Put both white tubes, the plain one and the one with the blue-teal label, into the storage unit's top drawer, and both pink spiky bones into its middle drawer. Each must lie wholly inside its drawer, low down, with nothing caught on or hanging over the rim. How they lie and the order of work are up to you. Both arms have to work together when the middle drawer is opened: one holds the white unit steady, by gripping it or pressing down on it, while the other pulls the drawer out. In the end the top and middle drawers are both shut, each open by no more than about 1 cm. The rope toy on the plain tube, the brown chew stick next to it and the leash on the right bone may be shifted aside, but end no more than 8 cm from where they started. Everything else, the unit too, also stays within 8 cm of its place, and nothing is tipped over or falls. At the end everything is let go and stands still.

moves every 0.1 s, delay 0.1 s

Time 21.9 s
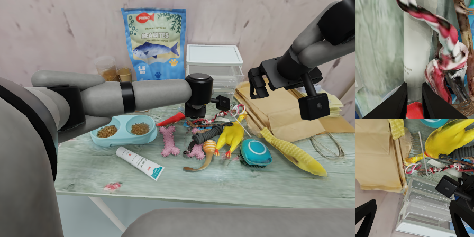C546 R557567340503591542404514477089e609502258 L515615366503596528491529405016e449546303

L500505496498500500495
L500505496498500500495
L499504496498500500495
L499504497498500501504
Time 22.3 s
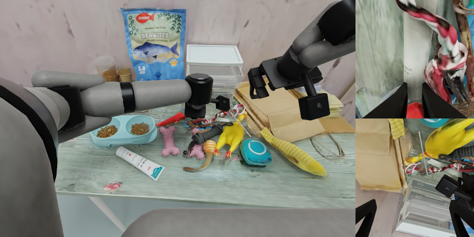C546 R557567340503591542404514477089e609502258 L515616366503596528491528404016e449546303

L500503497
L499503497
L499502497
L499502497
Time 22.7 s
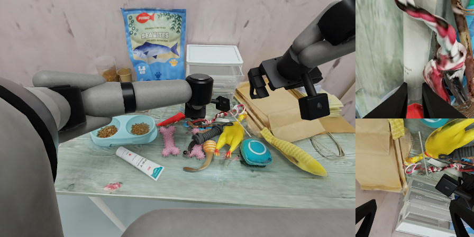C546 R557567340503591542404514477089e609502258 L515616366503596527491528404016e449546303

L499502497
L500502497
L500502498
L499502498
L499502498
L499502498
L499502498
L499502498
L499502498
L498494498500500506500
L497486498500500512500
L491481502501500512500
L487476509504500509500
